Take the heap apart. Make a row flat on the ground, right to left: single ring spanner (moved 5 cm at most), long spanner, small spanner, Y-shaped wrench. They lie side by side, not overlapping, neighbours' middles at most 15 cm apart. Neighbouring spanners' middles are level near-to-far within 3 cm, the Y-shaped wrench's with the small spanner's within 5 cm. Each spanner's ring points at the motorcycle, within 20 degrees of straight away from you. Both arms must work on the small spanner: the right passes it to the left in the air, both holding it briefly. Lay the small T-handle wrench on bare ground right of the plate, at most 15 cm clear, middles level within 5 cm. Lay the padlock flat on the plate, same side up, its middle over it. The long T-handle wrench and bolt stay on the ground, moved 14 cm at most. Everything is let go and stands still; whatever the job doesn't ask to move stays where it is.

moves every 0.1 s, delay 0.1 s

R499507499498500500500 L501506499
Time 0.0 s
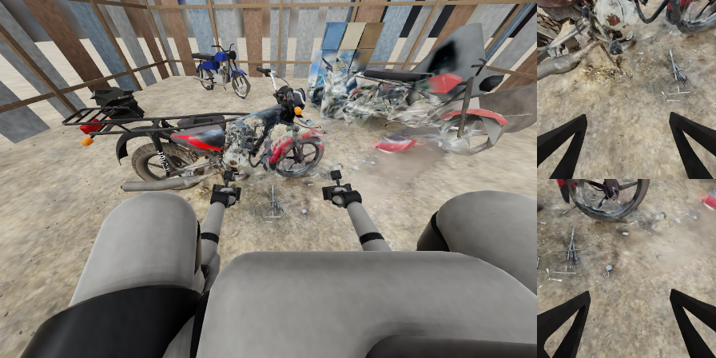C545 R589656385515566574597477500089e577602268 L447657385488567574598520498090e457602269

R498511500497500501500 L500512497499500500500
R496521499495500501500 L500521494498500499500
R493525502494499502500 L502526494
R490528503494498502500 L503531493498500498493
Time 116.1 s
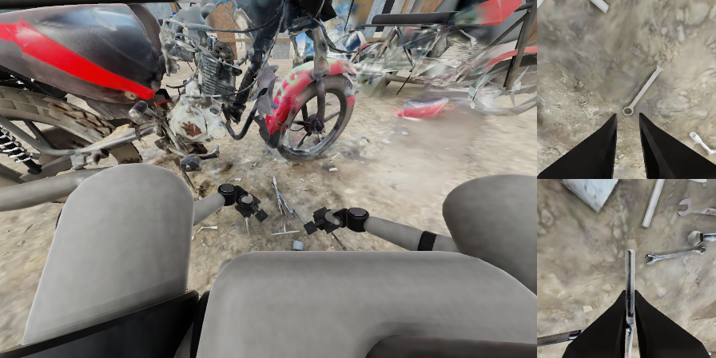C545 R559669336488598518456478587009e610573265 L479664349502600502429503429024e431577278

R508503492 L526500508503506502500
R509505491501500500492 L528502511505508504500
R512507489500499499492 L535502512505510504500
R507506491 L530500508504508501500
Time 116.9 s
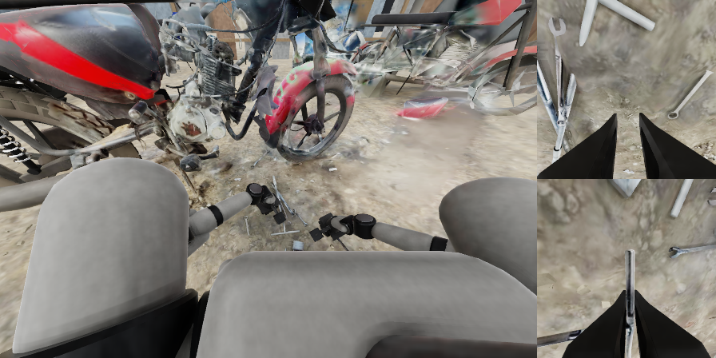C545 R565674330489598517456480587009e612571262 L502667354493599513415501448024e447582286

R502509497 L529500509504508501500
R501510499 L530503512506510503500
R502512500 L536507511505511503500
R497508501 L534502507504508500500
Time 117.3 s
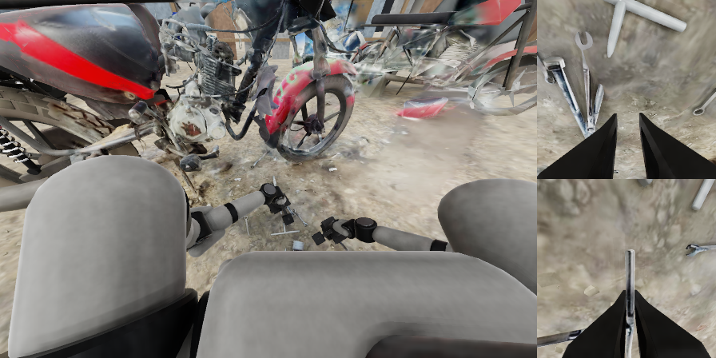C545 R568677328490598516456481588009e612572262 L511668357491598518410499457024e455583290

R497509501 L530505509504507500500
R498511502 L528512510505508501500
R498512502 L518523505502506501500
R496511501 L517524501501504499500
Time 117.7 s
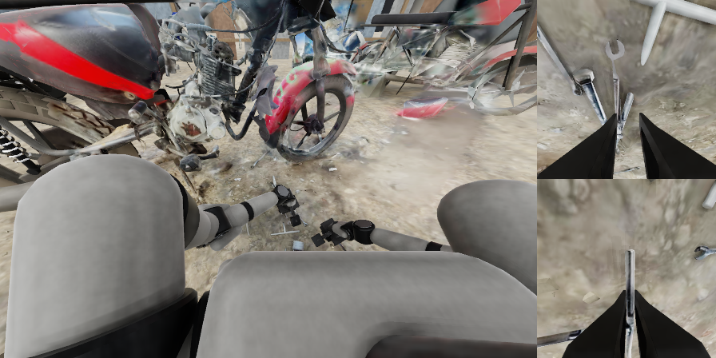C545 R568681328490598516455481588009e610575262 L522673361490597524406499467024e467583293

R496507502 L508516500
R497505502 L504506500
R498503503501500500516 L503500502
R498502503501500500516 L503499503
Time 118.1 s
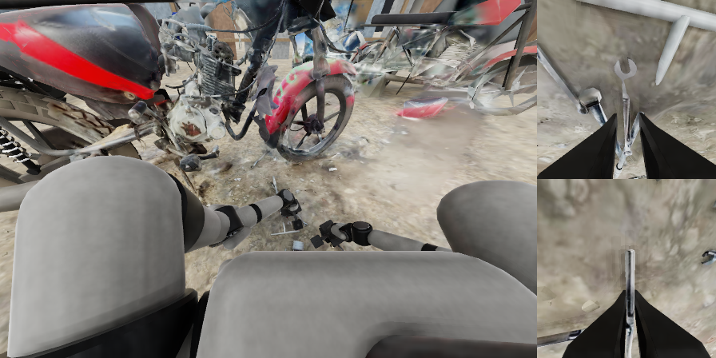C545 R567683328490598516455481587009e609576262 L524678360490597524406498467024e472584294

R498501502501500500514 L502499502
L502500502
L501500502
R499502500 L502500502
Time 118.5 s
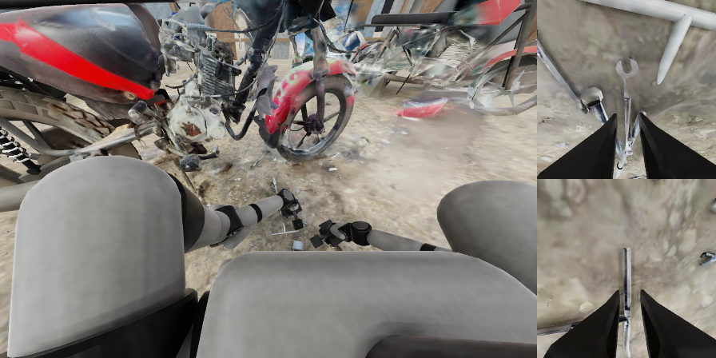C545 R567683328490598517455481587023e609576262 L524678360490597524406498467024e472584294

L502500502
R499490500 L502499502
R499479500 L502499502
R505470504499502501500 L501500502
R514468508498504499500
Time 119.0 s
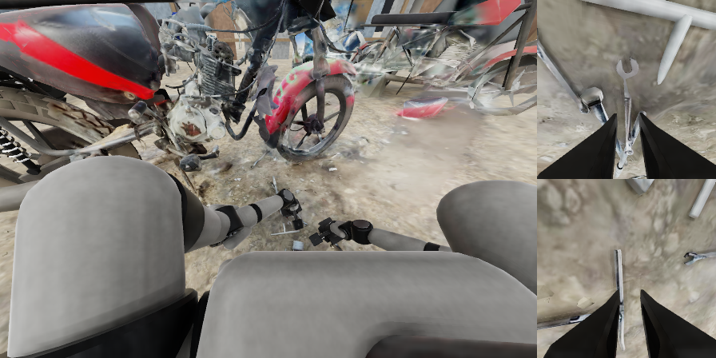C545 R565676329488598517457479588023e611573262 L524678360490597524406498467024e472584294

R513477507499503499500 L501500502
R516486516497508500500 L502500502
R521493520494515501500 L502500502
R527494527494518500500
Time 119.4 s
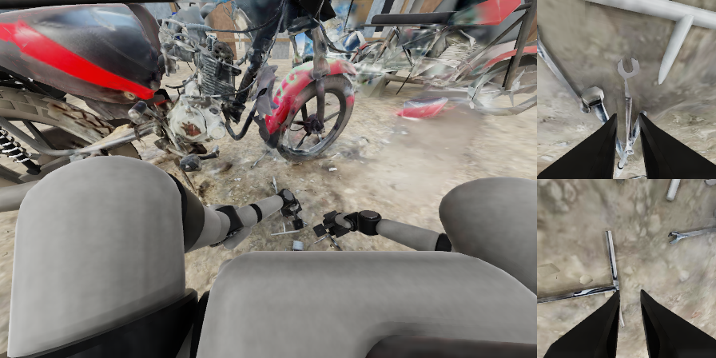C545 R570670333490598515465483592023e613569263 L524678360491597524406499467024e472584294

R523494530495517501500
R513497519497511501500
R513498518497511502500
R517498521495514503500
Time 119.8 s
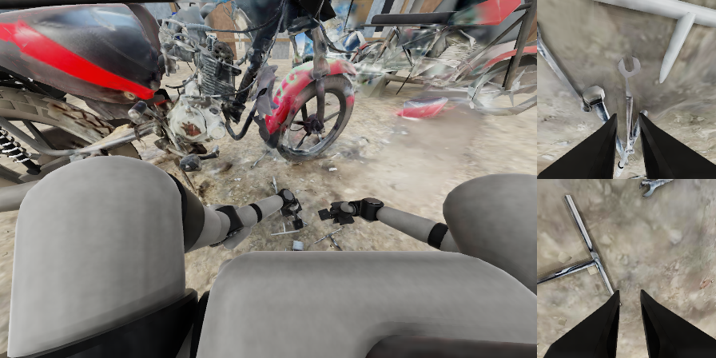C545 R579667343492599511485487598023e611570266 L524678360491597524405499467024e472584294

R516498519496511501500
R514494523497511501500
R514497521496513502500
R514498518497511501500
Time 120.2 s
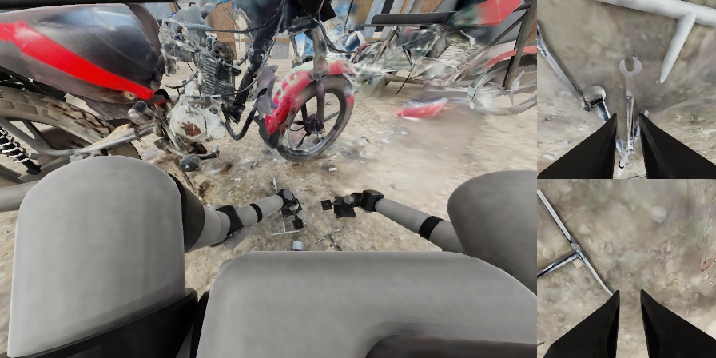C545 R586667351491599506505494600023e608573271 L524678360491597524405500468024e472584294

R511496517497509501500
R508498515497508502500
R509497514498508502500
R507497512498506501500
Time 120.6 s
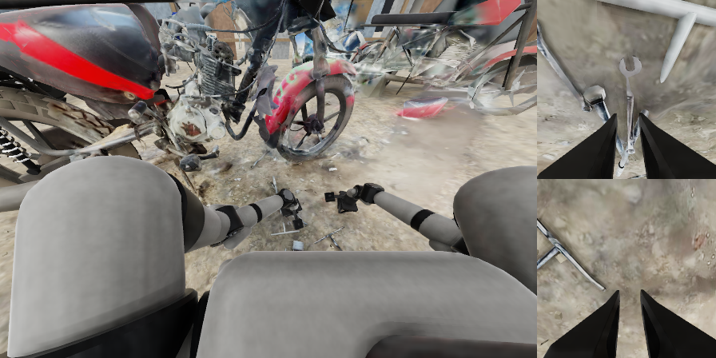C545 R591666357491600505516497599023e605574274 L524678360491597524405500468024e472584294

R504498508498505501500
R503499507498504501500
R505499507499504501500
R505498507499504500500
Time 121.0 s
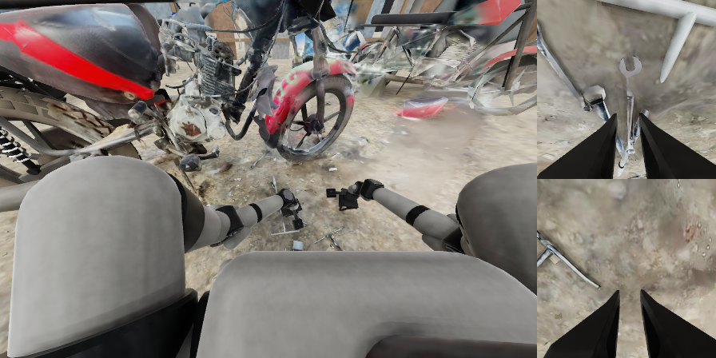C545 R593666359490599503523499597023e603575277 L524678360491597524405500468024e472584294

R504498507499503500500
R504498507499503501500
R503498505
R501499503
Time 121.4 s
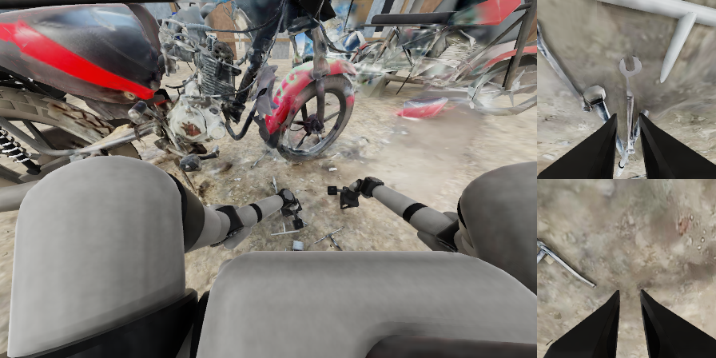C545 R595665362490599502527500596023e601575279 L524678360491597524405500468024e472584294

hold
hold
hold
hold
hold
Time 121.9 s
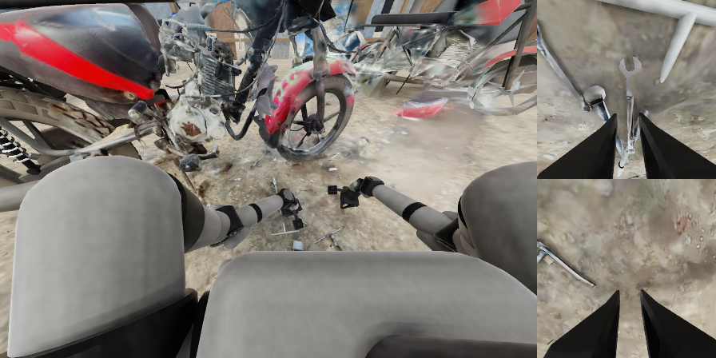C545 R595665362490599502528501596023e601575279 L524678360491597524405500468024e472584294

hold
hold
hold
L499504499
L499506499
